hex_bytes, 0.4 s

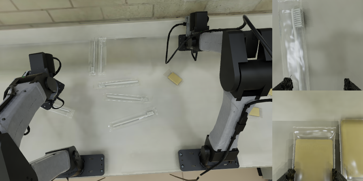R 215 686 522, 1 81 59, 100 -3 3, 34. L -342 631 245, -44 87 21, 42 0 91, 47. Camera 702, -2 92 39, 100 2 0

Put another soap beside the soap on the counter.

8228008267FE7F87FDFFF81F77680985381176E7DE
